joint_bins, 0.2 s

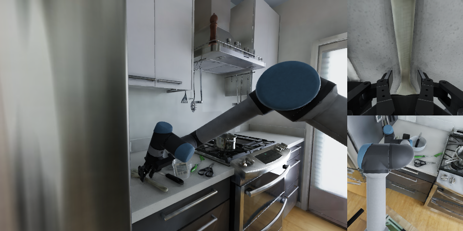R joints -143 -36 70 -149 -93 -172, 615 615 24, 37 20 -91, -48 88 1, 43. Camera -65 718 379, 94 -34 -7, -34 -94 0

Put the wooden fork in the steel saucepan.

128 128 128 128 127 128 10
